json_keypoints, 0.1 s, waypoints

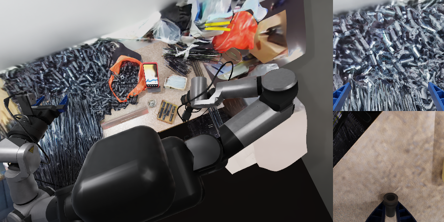R 215 -305 16, 0 0 -100, 70 71 0, 12. L 436 310 232, 77 -24 -59, -29 -96 0, 102. Camera 102 -119 875, 15 -5 -99, -35 -94 -1
{"right": {"points": [214.8, -305.1, 136.0, 203.9, -316.8, 16.0, 226.4, -293.8, 16.0]}, "left": {"points": [343.6, 338.8, 302.1, 418.5, 252.1, 231.3, 454.5, 368.8, 231.7]}}

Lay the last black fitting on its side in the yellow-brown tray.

{"right": {"points": [214.9, -304.9, 154.1, 206.7, -313.9, 34.1, 223.3, -296.7, 34.0]}, "left": {"points": [343.6, 338.8, 302.1, 418.5, 252.0, 231.3, 454.5, 368.8, 231.7]}}
